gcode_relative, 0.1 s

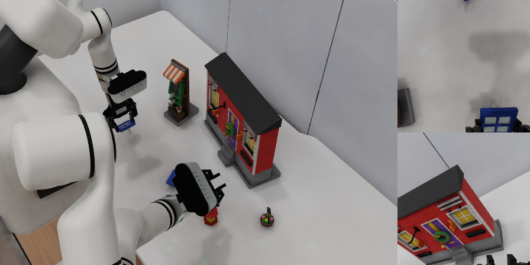R 303 -159 161, 85 24 -48, -4 -86 -51, 22. L 272 211 62, 9 -3 -100, -99 5 -9, 46. Camera -104 -627 989, 41 54 -73, 80 -60 0

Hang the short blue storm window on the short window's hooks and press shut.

T1 G91 G1 X1.8 Y2.4 Z1.7 A0.8 B1.6 C2.8 S21.8
T2 G91 G1 X0.8 Y-11.3 Z3.6 A-4.1 B-0.9 C0.2 S42.7
